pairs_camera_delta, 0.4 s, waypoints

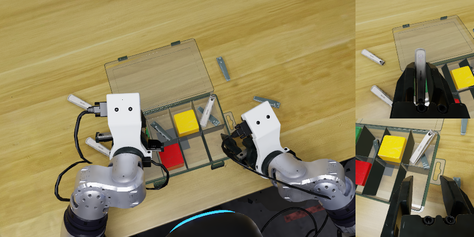R 103 26 881, -47 -41 78, 84 -47 26, 34. L -78 -9 829, -2 -59 80, 100 -3 1, 14. Camera 918, 0 -28 -96

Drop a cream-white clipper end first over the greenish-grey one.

R: position x=+40 y=+2 z=+8 rotation rx=-0.1 ry=+0.1 rz=+5.1 grip=+1 | L: position x=+44 y=-6 z=+23 rotation rx=+0.7 ry=+2.8 rz=+10.4 grip=-14
